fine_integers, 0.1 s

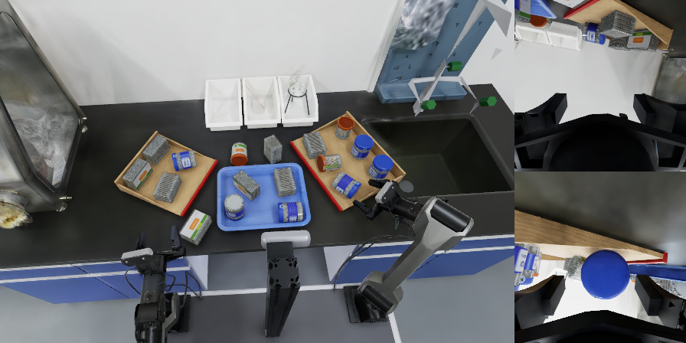R 354 -366 62, 67 60 -43, -71 68 -16, 85. L 183 310 186, 99 7 -10, -9 98 -18, 85. Camera -174 33 1032, 55 -2 -83, -5 -100 -1
35432,-36585,6210,-8953,18278,3448,8480,18306,30987,18569,-2109,16626,-884,8480

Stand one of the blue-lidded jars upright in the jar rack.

35434,-35775,7048,-8945,17819,3789,8480,18307,30986,18567,-2110,16627,-885,8480
